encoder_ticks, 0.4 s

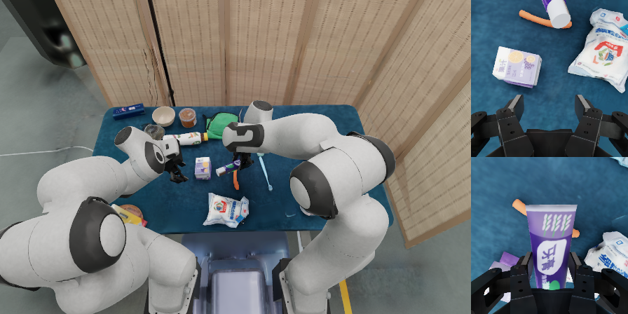R joints 27 8 0 -135 24 140 22, 428 15 139, -13 22 -97, -86 -51 0, 41. L joints -22 -26 33 -166 -21 146 55, 356 236 174, 12 -41 -90, -96 -29 0, 60. Camera -148 27 1128, 52 0 -85, 3 -100 2
2355,2142,2050,510,2322,3641,2302,41,1801,1756,2423,159,1810,3708,2673,60

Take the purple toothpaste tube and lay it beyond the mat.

2366,2166,2058,550,2318,3635,2341,2,1715,1773,2389,168,1701,3780,2593,60
